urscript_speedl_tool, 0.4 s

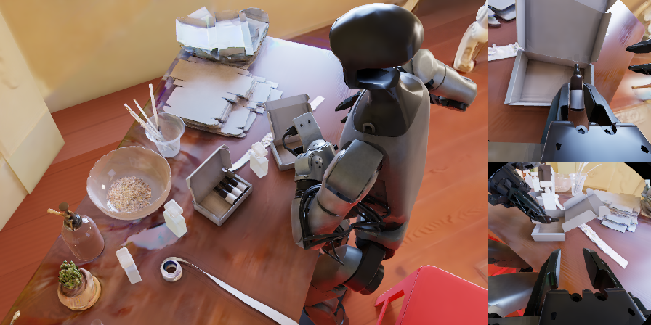R 257 951 845, -89 38 -26, -28 1 96, 33. L 167 961 749, -1 70 72, 91 -28 29, 19. Camera 1005, 0 81 59, 100 0 0

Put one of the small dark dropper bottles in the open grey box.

speedl(in_tool([0.000, 0.000, 0.000, 0.00, 0.00, 0.00]), a=5) # right
rq_move(152) # right
speedl(in_tool([0.003, 0.001, 0.013, 0.00, 0.00, 0.00]), a=5) # left
rq_move(215) # left
